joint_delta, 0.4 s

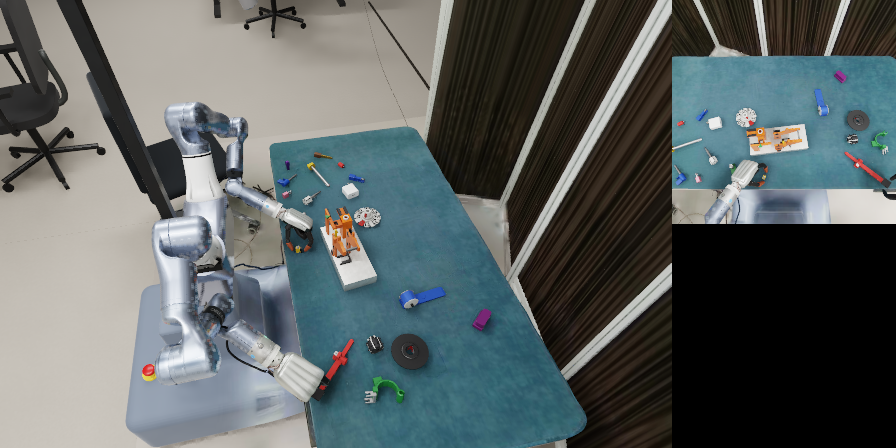R joints 0 -77 12 -126 -40 94 -38, 231 -421 98, 37 43 -82, 75 -66 0, 47, tips -24 92 114, -39 131 134, -34 78 77, -48 82 64, -65 80 58. L joints -25 -103 0 -97 66 63 26, 258 67 16, -17 -68 -71, 97 -25 1, 36, tips -5 96 119, 12 123 147, 13 82 71, 32 78 72, 49 80 66. Camera 225 -829 1142, 12 65 -75, 98 -19 -1

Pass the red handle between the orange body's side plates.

R500500500500500500500498t500500500i500501500 L498499501507505495493490t500502497i500497499
